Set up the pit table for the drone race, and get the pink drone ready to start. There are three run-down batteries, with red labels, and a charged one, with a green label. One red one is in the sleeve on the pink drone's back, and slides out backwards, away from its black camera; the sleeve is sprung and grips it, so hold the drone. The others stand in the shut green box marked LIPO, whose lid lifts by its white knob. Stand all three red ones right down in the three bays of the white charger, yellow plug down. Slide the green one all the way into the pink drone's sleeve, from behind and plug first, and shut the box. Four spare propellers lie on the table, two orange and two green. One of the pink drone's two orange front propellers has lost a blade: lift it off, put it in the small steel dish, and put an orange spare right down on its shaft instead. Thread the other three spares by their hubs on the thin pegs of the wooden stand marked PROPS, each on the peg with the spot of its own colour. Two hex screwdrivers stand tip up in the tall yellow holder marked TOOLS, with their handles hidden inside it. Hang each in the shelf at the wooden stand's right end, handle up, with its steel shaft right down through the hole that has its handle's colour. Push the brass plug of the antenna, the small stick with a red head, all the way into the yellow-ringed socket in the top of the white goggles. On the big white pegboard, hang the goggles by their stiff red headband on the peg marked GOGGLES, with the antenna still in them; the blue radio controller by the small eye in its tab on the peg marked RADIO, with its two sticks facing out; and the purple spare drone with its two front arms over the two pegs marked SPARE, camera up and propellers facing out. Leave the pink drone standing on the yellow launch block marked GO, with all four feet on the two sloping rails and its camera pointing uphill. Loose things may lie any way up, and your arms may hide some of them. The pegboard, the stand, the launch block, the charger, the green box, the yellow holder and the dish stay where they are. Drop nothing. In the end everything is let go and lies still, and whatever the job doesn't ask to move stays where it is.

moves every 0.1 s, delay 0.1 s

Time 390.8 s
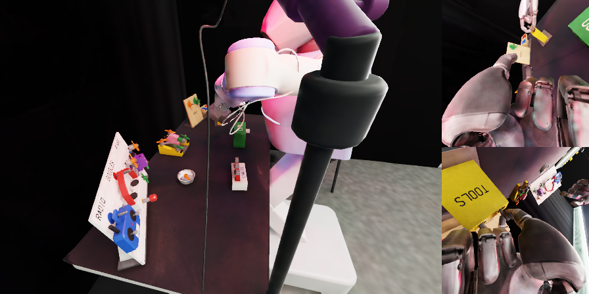C534 R497621545451564441577500436004e593537567 L494592474510524597477595478034e515526361

R500491500
R500482500
R499479500
R499479500
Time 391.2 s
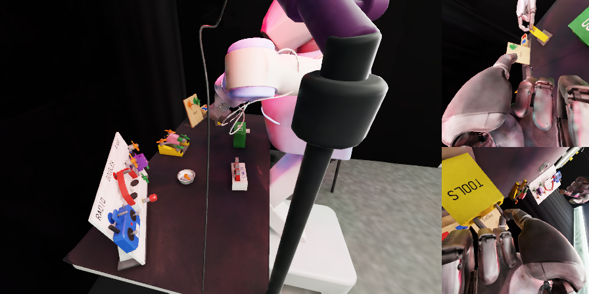C534 R498616545451564441577500436004e596534567 L494592474510524597477595478034e515526361

R499478500
R499477500e483465494
R499478500e482464492
R499479500
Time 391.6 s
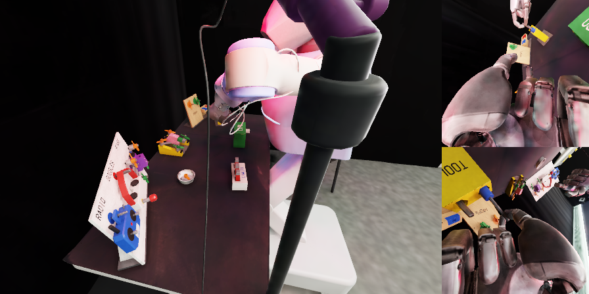C534 R497606545451564441577499436003e592521564 L494592474510524597477595478034e515526361

R499479501
R500478500e483467486
R500475500e480463481
R500474500
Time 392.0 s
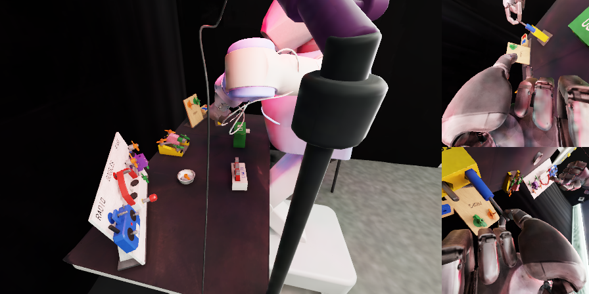C534 R497597545451564441576499436003e587511560 L494592474510524597477595478034e515526361

R499484500
R500496500
hold
hold
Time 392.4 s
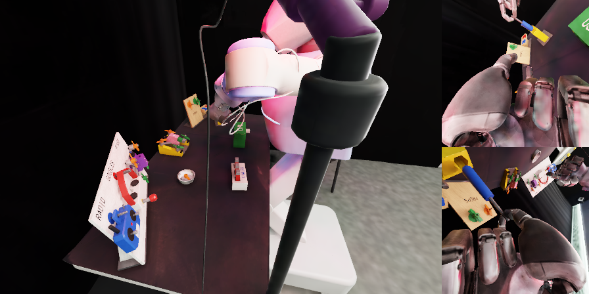C534 R497593544452565441577499436003e583502554 L494592474510524596476595478034e515526362

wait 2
R499498494500499497500 L501502501500501501500
R499497489501498494500 L502504503499502501500
R498497487501498493500 L503504504
R498497486501498493500 L503504504499502500500
R499497486501498493500 L502504503
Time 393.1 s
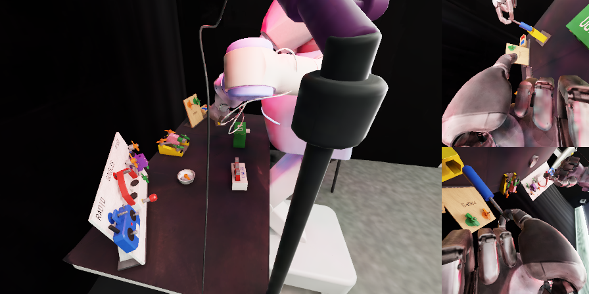C534 R497592540459569441578493438003e580498551 L495593476512526596475594478034e515526363

R499498491500499496500 L502503502
R499498491500499496500 L502503502499501501500
R499497488501498493500 L501504503
R499496487501498493500 L502505504499502501500
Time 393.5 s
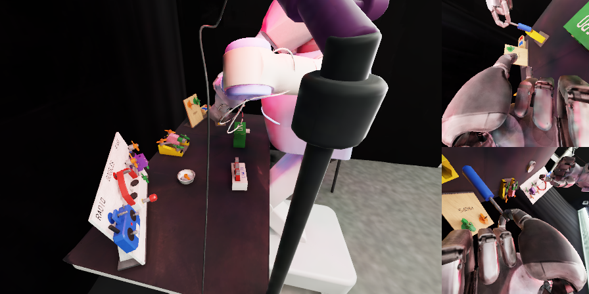C534 R496591534467573440579486440003e577493545 L496595477513527595474594477034e514526365

R499497487501498493500 L502505504
R499497486501498493500 L502504504499502500500
R499498491501499495500 L502503502
R499499491501498495500 L502503502499501501500
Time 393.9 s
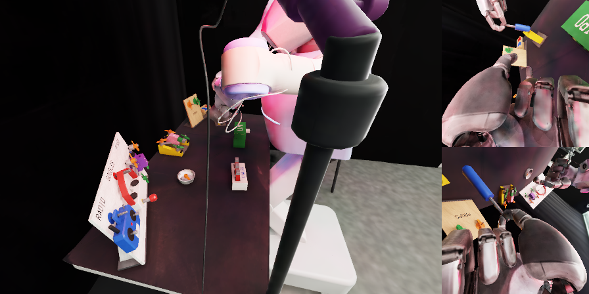C534 R496590530474576441578481441003e574489540 L497596478515528595473593476034e513527367

R499499488501498494500 L502504503499502501500
R498499486501498493500 L502505504
R499499486501498492500 L503505504499502500500
R499499488501498493500 L502504503
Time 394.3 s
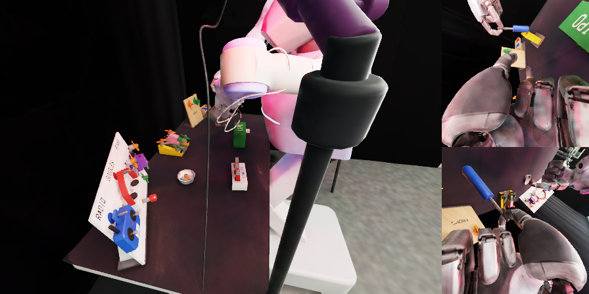C534 R496589524485579441578473443003e571487535 L497598480517530594472593476034e512527369

R499501488501497494500 L502504503499501501500
R499503487501497493500e486495482 L502504504499502501500
R498503487502497492500e485495480 L502504504
R498503487502497493500 L503505503499502500500
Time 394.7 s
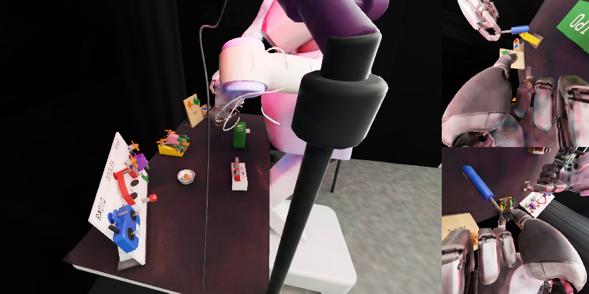C534 R495590518497582442577465446003e567485529 L498600481519531593471592475034e512527371

R499503488501498494500 L502504503
R499504488501497493500 L502504504499501501500
R499505488501497493500e486500483 L503504504499502501500
R499506488501497493500e485500481 L502504504
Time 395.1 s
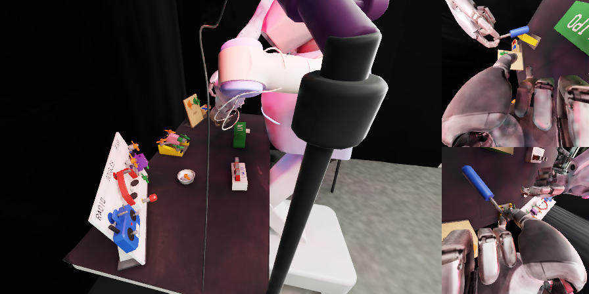C534 R495592513507582443575458449003e562485524 L499601483521533592469592474034e511527373

R499506488502497493500 L502505503499502500500
R499505489502497494500 L502504503
R499506489501497494500 L503504503499501501500
R499508489501497493500 L503504504499502501500
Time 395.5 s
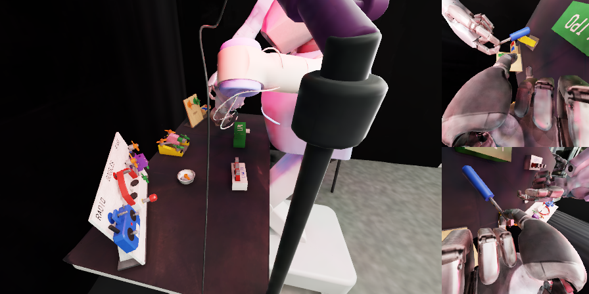C534 R494594509516582445573453451003e558485519 L500603484522534591468591474034e511527375

R499508489501497493500 L502504504
R499508488501497493500 L502505503499502501500
R499508488501496493500 L502505503
R499504494501498496500 L502503503
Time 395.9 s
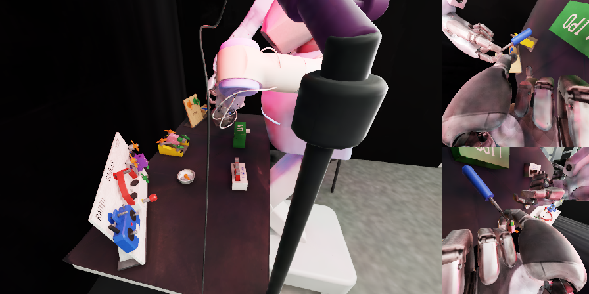C534 R494597504528581448570446454003e553487516 L501605486524536590467590473034e510528378

R499504494501498497500 L501502503499501501500
R499506492501497495500 L500502504
R500507491501497495500 L500503504499502502500
R499506492501498495500e496506505 L501503503
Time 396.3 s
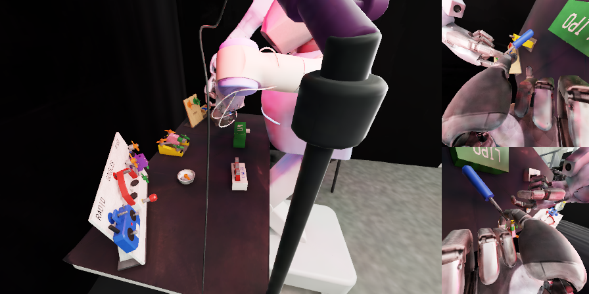C534 R494600501534580450569442456003e550490514 L501606487525537589464589473034e510528380

R499505493501498495500e497506508 L501502503499501501500
R500504494501498496500 L500502503499501502500
R500504494501499497500 L500502503
R499503495500499498500 L500501502499501501500
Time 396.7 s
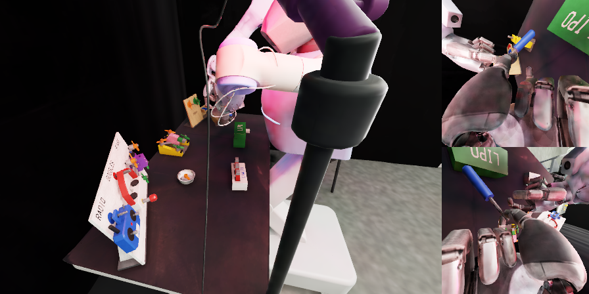C534 R493602498540578452566439456003e548492515 L501607488526539589462588472034e510528382

R499503496500499498500e498505507 L500501502
R500503496501498497500e498505508 L500501502
R500503497501499497500 L500501501500501501500
R500503497500499498500 L501501501
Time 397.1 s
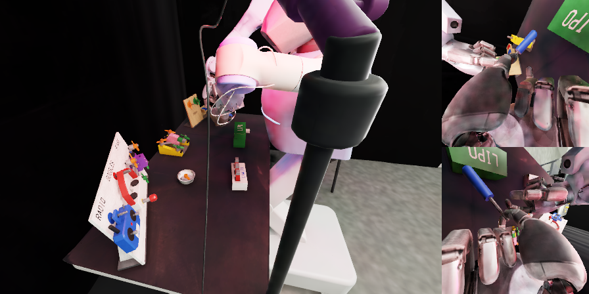C534 R493603496544577453565437457003e547494516 L501607489526540588461588472034e509528383

R500502496 L501501502499501501500
R500502496500499498500 L500501502
R499502497
R500502497501499498500e498505506 L500501501
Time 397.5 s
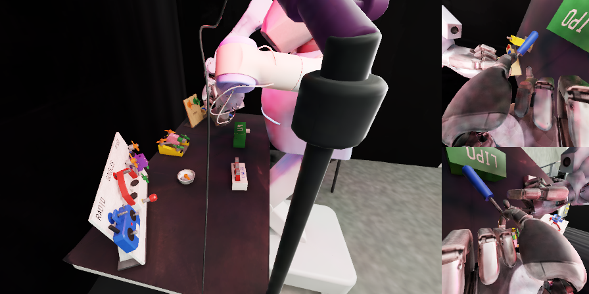C534 R493604494547576454563435458003e545495516 L501607490526541588460587472034e509527384

R500502497e499505507 L500502501500501501500
R500502498500499498500 L500502501
R500503497 L500501502
R500503497501499498500 L500501502499501501500
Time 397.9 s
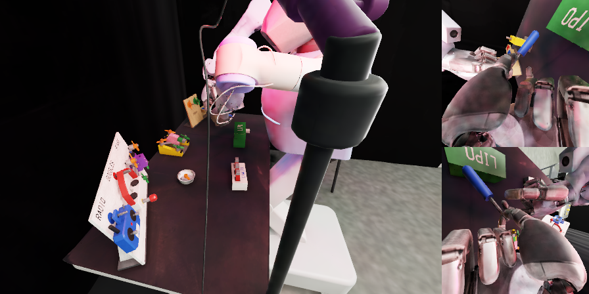C534 R493605493549575455562434458003e544496517 L501608490527541587459587471034e509527385

R499502497501499498500 L501501502
R499502497
R500501499e500503506
Re501502507
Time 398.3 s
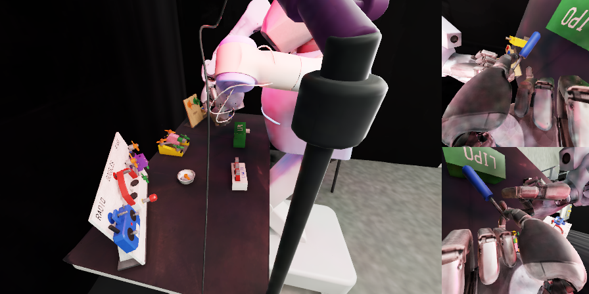C534 R493605492551574456562433458003e543497516 L501608491527542587458586471034e509527386

hold
hold
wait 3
L501501503
L502503506
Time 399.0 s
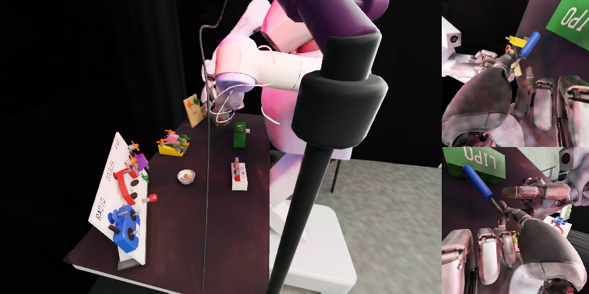C534 R493605492551574456562433458003e544498518 L501608491527542587458586471034e509528386

L503503506
L502502505
L502502505
L502502505
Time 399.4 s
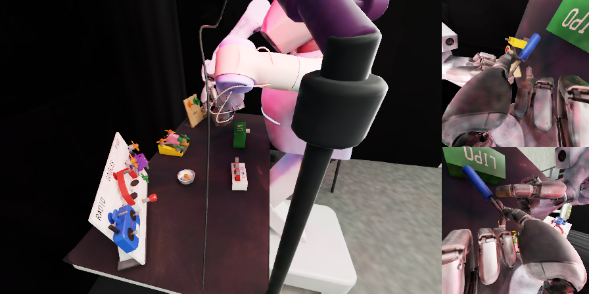C534 R493605492551574456562433458003e544498518 L502609493527542587458586471034e509529388

L502502505
L501502503501500500500
L501501503
L501501503
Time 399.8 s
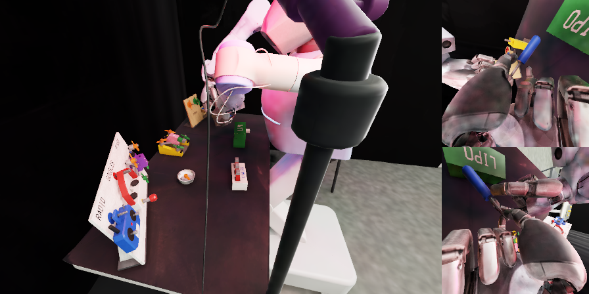C534 R493605492551574456562433458003e544498518 L503610495527541587458586472034e509530390

L502501504
L501501504
L501501504
L501502503
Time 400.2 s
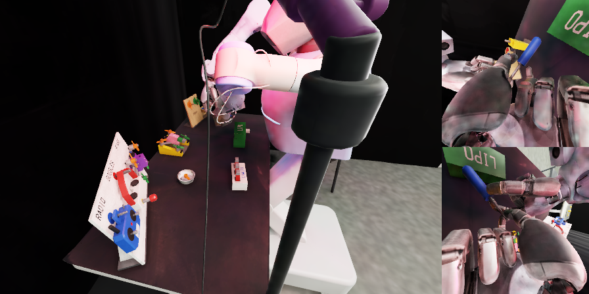C534 R493605492551574456562433458003e544498518 L503611496527541587458586472034e509531391

L501502503
L501501503
L502501503
L501501504
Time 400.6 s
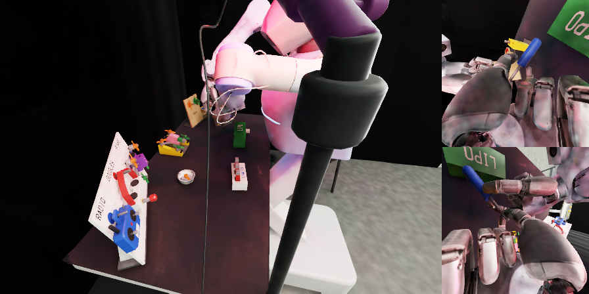C534 R493605492551574456562433458003e544498518 L504612497527541587458586472034e509531392

L501501502500500500488
L501500500500500500488
L500500500500500500495
hold
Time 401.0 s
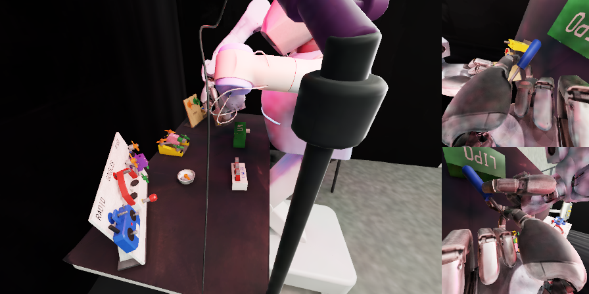C534 R493605492551574456562433458003e544498518 L504612498527542587458586472024e509532393

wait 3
L500500500500500500486
L500500500500500500486
L500500500500500500493
L500500500500500500493
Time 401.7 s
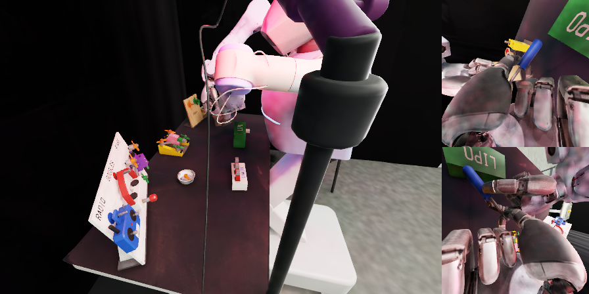C534 R493605492551574456562433458003e544498518 L504612498527541587458586472020e509532393

L500500500500500500493
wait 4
R500500500500500499514
R500500500500500499513
R500500500500500500520
R500499500500500500513
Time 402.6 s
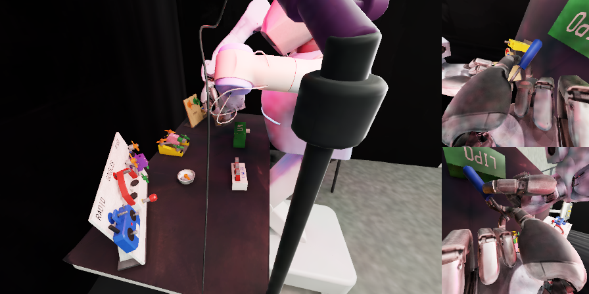C534 R493606492551574456561433458017e543498518 L504612498527541587458586472020e509532393

R499499500500500500507
hold
hold
hold
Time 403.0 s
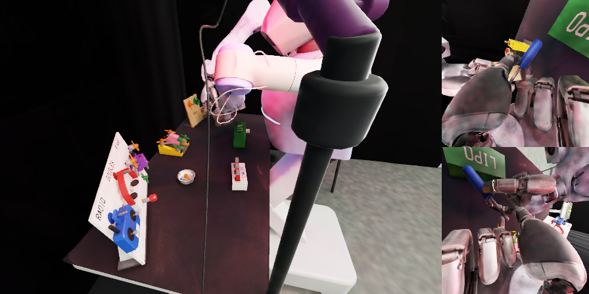C534 R493605493551574456561433458023e544498518 L504612498527541587458586472020e509532393

R497496502
R494491505
R493490507
R493491506
R493491507500500503500 L494502500503497494490
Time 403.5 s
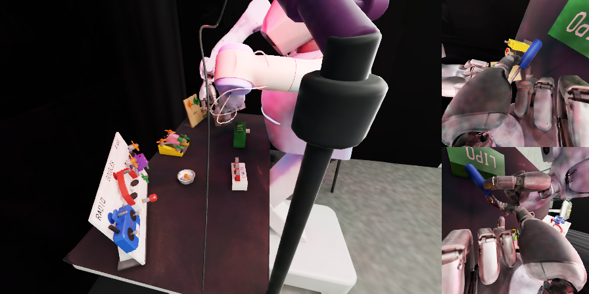C534 R490601495551574456562433458023e545497518 L504612498527540588460587472020e509533392

R493491508500500506500 L488503500506494487490
R495494505500500504500 L491503500504495491490
R495494505500500505500 L492502500505495491490
R494492507500501507500 L489503501507494487490
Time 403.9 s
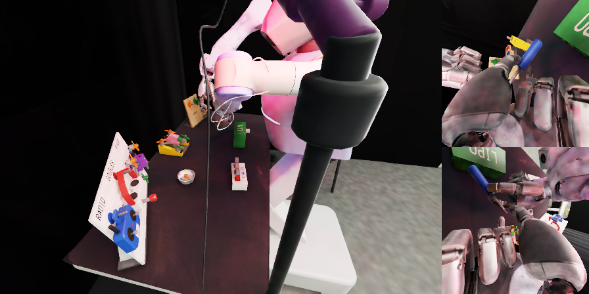C534 R488599497546577456566437458023e546495520 L500613498526530592474594477020e508537389

R495495505500501505500 L491503500504496492490
R496496505500500506506 L492502500504496491490
R495495507500500510506e512495513 L488502500507493487490
R496496505500501507500e509497511 L491503500505495491490
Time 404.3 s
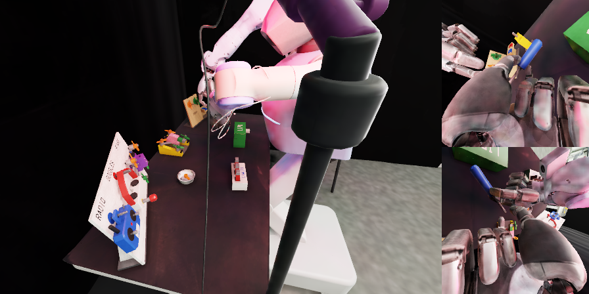C534 R486596500537582456572445458028e550493522 L495614498522518596492598483020e509543387

R496496505500501507500 L492503500505496491490
R494494507500501510500 L488502501507494487490
R496496506500501507500 L492502500504495491490
R496496505500501507505 L493501501504495491490
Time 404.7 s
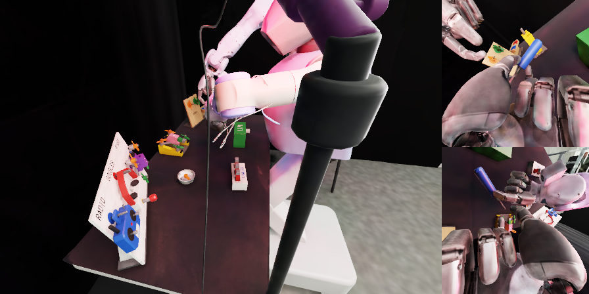C534 R484594502526585455577454457029e554492526 L491615499516507598509599491020e510550385

R495495507500501510505 L489501502507493487490
R495495509499502511505 L488502502508492486490
R496496510498503511500 L489500502508492486490
R497498511497504510500e512504519 L489498503509492486490
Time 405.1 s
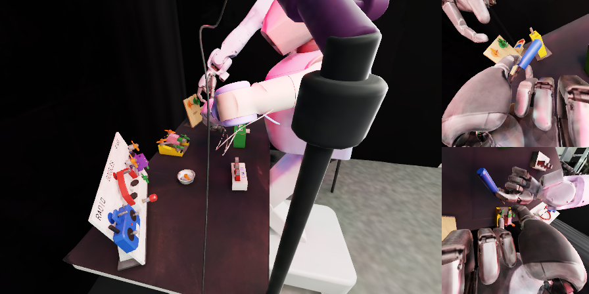C534 R482593506511587453582465455034e558492531 L486615500505493600530595505020e511556384

R498499511496504509500e512506521 L490497504509492486490
R499500510495505509500 L492496505508492487490
R500501509495505508500 L494495505508492488490
R500501507497503505500 L496496504506494492490
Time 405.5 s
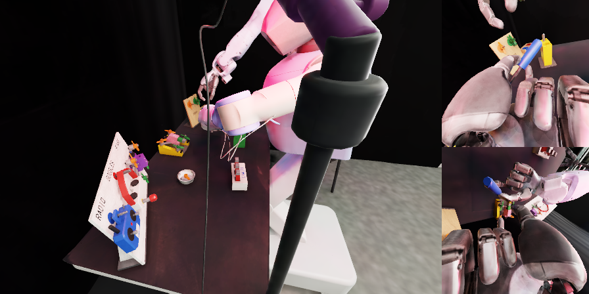C534 R482593510498585447583472451034e562493537 L483614501491482598545587520020e512561383

R501501506497503503500 L497496503505495494490
R501502505496504503500 L496494504505494493490
R501502505496504503500 L497495504505494493490
R501502505497503503500 L498496503504496495490
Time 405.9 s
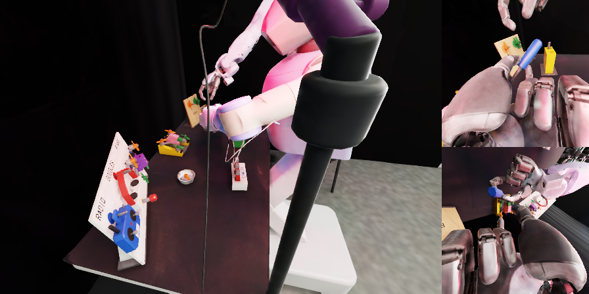C534 R482594512492582443581472449034e564495541 L482612503481476595551580530020e514564383

R501502504497502502500 L498496503504496495490
R501501504497502502500 L497495503504496495490
R501501504497503502500 L498496503503497496490
R501501503498503502500 L498497503503497496490
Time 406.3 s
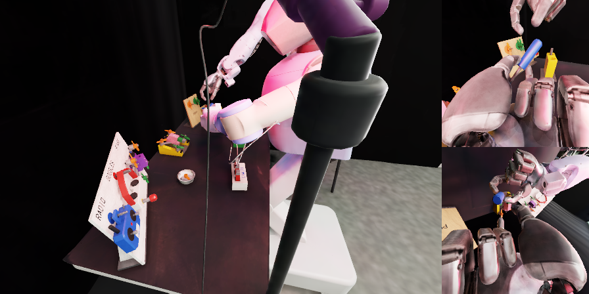C534 R483595514487579440580472447034e566497544 L481610504475473593555575537020e515567383

R500501503498502502500 L498497503503497496490
R500501503498502502500 L499497502502497497490
R500501503 L499498501502498498490
R501501502499501501500 L499498501502498498490
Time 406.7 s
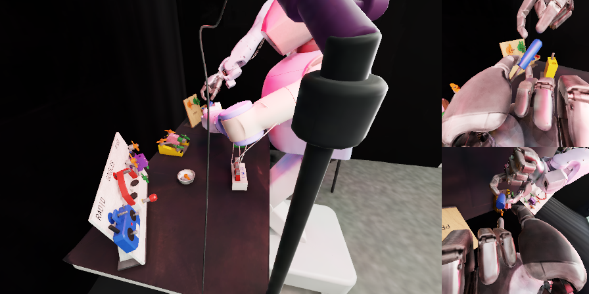C534 R483595515485577438579472446034e567498545 L481609505471471591557572541020e515568384

R501501503498501502500 L498497502502497497490
R501501503498502502500 L498497503503497496490
R500501503498502501500 L499497503503497496490
R500501503498502501500 L499497502502497497490
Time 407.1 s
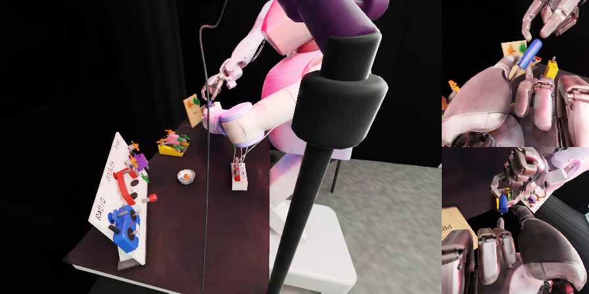C534 R484596516482575437579472445034e568499547 L480608506465469589559567546020e516569384

R501501503498502502500 L499497502502497497490
R501501503498502502500 L498497502503497497490
R500501502 L499498502502498498490
hold
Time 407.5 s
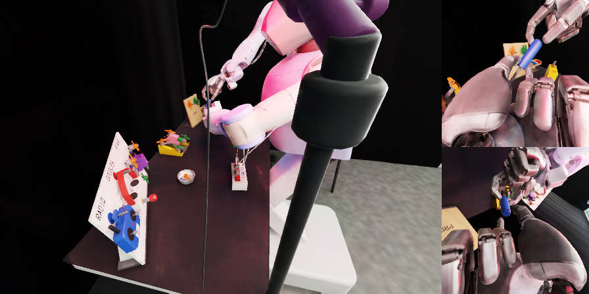C534 R484596517479573435578472444034e568501548 L480607506461468586559563550020e516571384

hold
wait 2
R499502498
R498504496500501501500
R498505496
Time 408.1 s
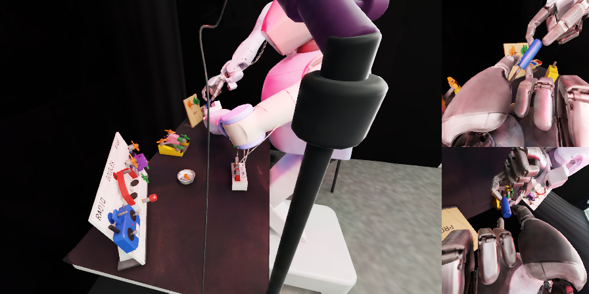C534 R484597516478573435578473443034e568501548 L480607506461468586559563550020e517571384

R499505496
R499504496501501500500
R499503497
R499503497
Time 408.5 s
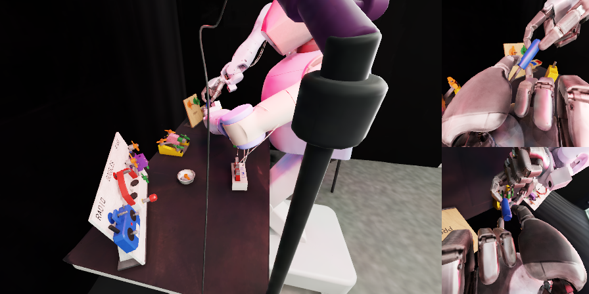C534 R483599514477573436577474442034e566502548 L480607506461468586559563550020e517571384

R499502498
R499502498
R499503498
R500503498
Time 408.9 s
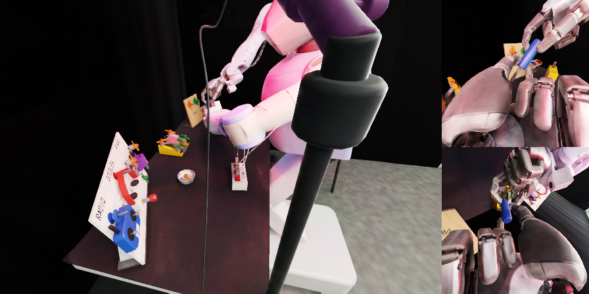C534 R483600513477573436577474442034e565503548 L480607506461468586559563550020e517571384

R499503498
R499503497
R499503498
R499503498
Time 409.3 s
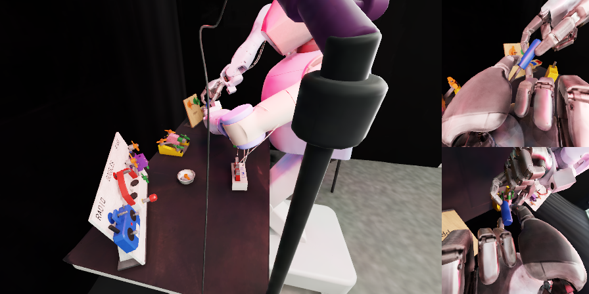C534 R482601512477573436577473442034e564503548 L480607506461468586559563550020e517571384

R500502498
R500502498
R499503498
R499502499501500501489
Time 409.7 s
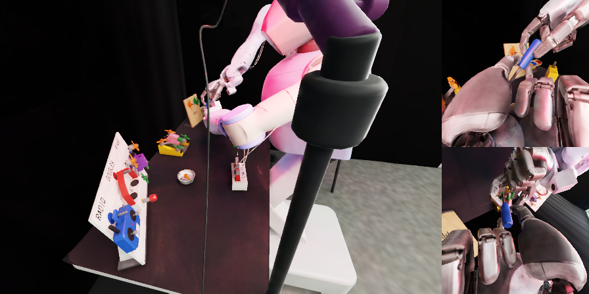C534 R482602511477573436577474442032e563504547 L480607506461468586559563550020e517571384

R500500500501500501489
R501500500500500500495
hold
hold
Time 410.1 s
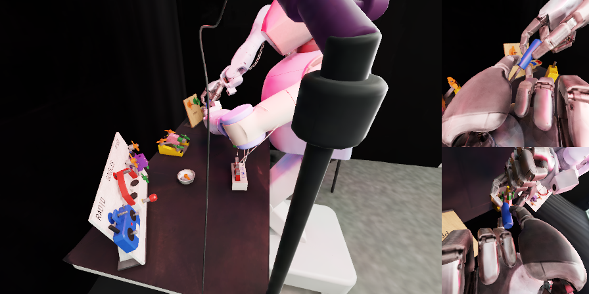C534 R482602511476574436577475442022e563504547 L480607506461468586559563550020e517571384

hold
R500500500500500500486
R500500500500500500486
R500500500500500500495
R500500500500500500495
R500500500500500500495
R500500500500500500505
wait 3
L500500500500500500514
